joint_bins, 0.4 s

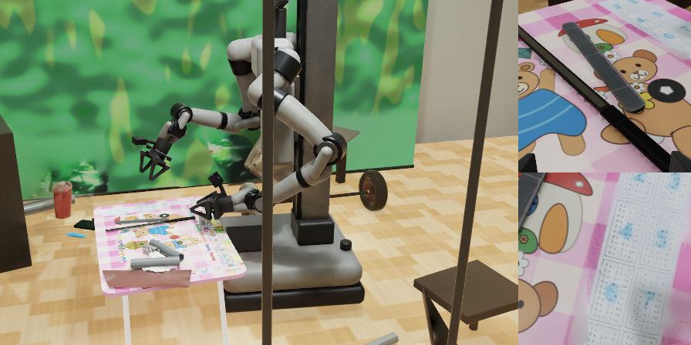R joints 14 19 -19 -130 5 73 -3, 474 -84 137, 52 23 -82, 41 -91 0, 89. L joints 50 43 -15 -117 2 -26 4, 308 96 78, 90 -40 -20, -40 -91 0, 54. Torso joints 283. Base. Camera 332 1915 857, -12 -93 -34, -99 13 0

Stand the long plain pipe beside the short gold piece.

128 128 128 128 128 128 128 253 113 178 147 85 174 201 124 152 128 128 128 128
